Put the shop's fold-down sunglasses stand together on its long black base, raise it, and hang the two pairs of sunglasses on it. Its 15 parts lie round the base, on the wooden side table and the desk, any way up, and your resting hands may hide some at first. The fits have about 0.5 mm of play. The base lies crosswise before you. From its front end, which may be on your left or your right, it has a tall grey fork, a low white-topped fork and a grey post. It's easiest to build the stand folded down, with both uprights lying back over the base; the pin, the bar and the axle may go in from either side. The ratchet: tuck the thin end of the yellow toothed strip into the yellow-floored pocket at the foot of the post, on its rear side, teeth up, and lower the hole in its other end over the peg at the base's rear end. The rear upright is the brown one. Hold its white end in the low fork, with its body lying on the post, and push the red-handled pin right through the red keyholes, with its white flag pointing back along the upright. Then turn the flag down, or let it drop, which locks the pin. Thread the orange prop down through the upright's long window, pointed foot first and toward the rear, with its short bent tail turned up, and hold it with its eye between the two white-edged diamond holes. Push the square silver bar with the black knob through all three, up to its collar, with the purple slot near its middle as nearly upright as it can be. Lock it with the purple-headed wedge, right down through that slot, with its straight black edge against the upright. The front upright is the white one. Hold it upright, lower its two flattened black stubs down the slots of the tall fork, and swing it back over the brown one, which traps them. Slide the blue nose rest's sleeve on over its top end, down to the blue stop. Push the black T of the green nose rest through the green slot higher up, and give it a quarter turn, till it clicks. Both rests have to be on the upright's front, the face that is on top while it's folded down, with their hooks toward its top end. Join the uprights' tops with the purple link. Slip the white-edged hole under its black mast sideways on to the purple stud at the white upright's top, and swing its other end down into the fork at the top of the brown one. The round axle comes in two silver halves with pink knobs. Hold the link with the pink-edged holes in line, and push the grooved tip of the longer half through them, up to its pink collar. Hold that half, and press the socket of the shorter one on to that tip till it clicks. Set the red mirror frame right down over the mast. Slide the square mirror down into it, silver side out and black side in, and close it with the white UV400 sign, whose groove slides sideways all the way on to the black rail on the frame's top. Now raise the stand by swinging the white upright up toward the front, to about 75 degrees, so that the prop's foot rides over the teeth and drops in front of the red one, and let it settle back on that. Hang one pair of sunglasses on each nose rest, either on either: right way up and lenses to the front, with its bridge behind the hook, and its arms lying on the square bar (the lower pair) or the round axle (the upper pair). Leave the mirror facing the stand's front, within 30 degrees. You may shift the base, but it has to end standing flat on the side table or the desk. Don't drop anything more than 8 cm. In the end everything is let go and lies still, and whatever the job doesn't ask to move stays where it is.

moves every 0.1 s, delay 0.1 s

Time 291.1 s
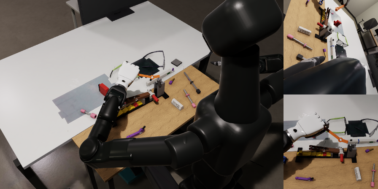C548 R583718506413549491456432559025e682684465 L497715474517566573544429554009e458712371

L521496471503513500496e490484483
L515497477502510499496e493487487
L508498486501506500496e495492492
L504500494e498496497
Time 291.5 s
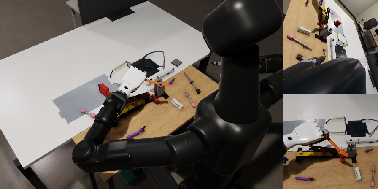C548 R583718506413549491456432559025e682684465 L503714465528563572551426545009e455707366

L502500498
hold
hold
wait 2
R500500500500501500519
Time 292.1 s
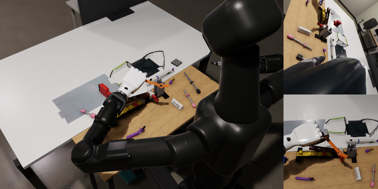C548 R583718506413549491456432559028e682684465 L504714465528563572551426544009e454706365

R500500500500501500519
R500500500500500500510
hold
hold
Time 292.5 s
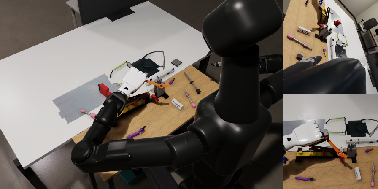C548 R583718506413548492456432558039e681685465 L504714465528563572551426544009e454706365

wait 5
R498499500e499501501
R493498501503498502500e497506504
R485496501507496504500e492514508
R474495500511493505500e486523512
R463492497514490507500e479528518
R453489493516487509500e471530524
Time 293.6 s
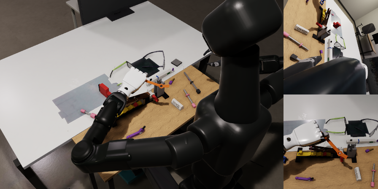C548 R575717506412546491455423545039e676691469 L504714465528563572551426544009e454706365

R444486487519484509500e462530529
R435483481521481509500e453526533
R430481473523478508500e445520536
R427480465525475507500e438512537
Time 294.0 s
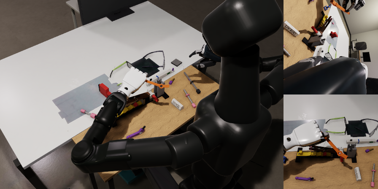C548 R553715498412543481454412510039e661699480 L504714465528563572551426544009e454706365

R428481459527474506500e433503536
R431482455527475505500e430494533
R438484453527475504500e431486528
R447487454527476503500e435481523
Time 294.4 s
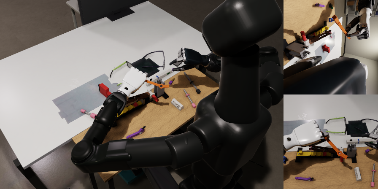C548 R529712481419549469463415463039e638700491 L504714465528563572551426544009e454706365

R456491460525479501500e442477517
R466494466521482500500e452477512
R475494475516487501500e463481507
R485496485510492501500e477487504
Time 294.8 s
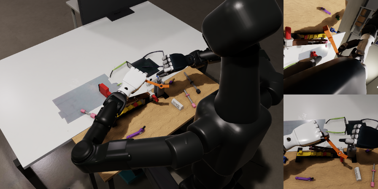C548 R516710468426558466476430433039e621693496 L504714465528563572551426544009e454706365

R493497493505496500500e489493502
R498499498
hold
hold
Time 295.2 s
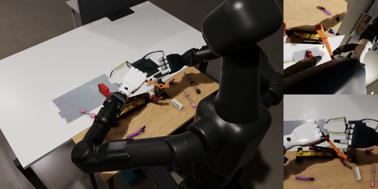C548 R514709466427559466478432430040e616691497 L504714465528563572551426544009e454706365

hold
R496506497504500502500
R493509496507500503500
R489509494503500502500
R489509495
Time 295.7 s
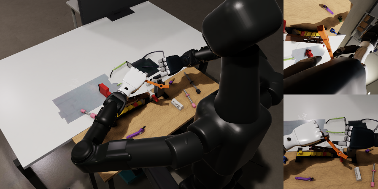C548 R512712465426559469480436425040e614692497 L504714465528563572551426544009e454706365

R491509496e488499500
R495506497e492495501
R495503497
R493500498
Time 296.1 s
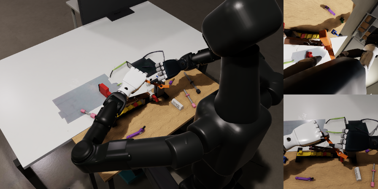C548 R510715464426560470479437425040e611693496 L504714465528563572551426544009e454706365

R493502497
R493504497
R494503497
R496502498
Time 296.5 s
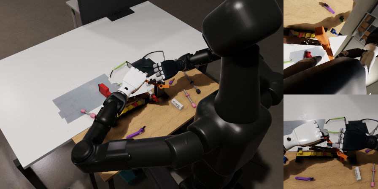C548 R507716463426560469480437425040e609693496 L504714465528563572551426544009e454706365

hold
hold
hold
hold
R500500500500500500460
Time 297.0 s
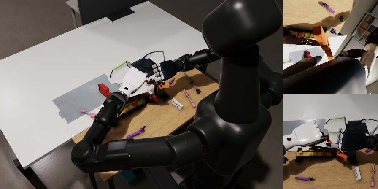C548 R507716463426560469480437425040e609693496 L504714465528563572551426544009e454706365

R500500500500500500460
R500499500500500500487
hold
hold
